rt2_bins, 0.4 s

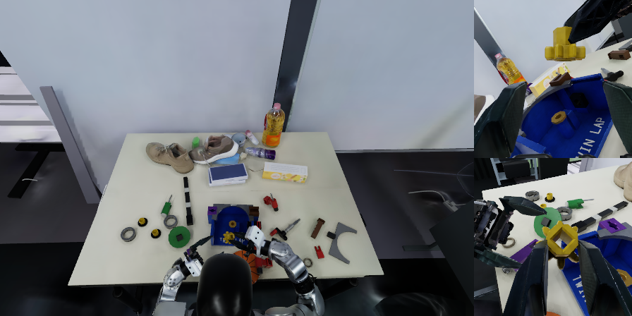R 255 -6 177, 28 93 -22, 96 -30 -2, 21. L 233 51 150, 62 -75 22, -60 -63 -49, 62. Camera -84 -17 987, 66 2 -75, 7 -100 3

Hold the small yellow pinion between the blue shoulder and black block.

0 128 128 128 128 128 128 255 131 124 130 128 129 127 73
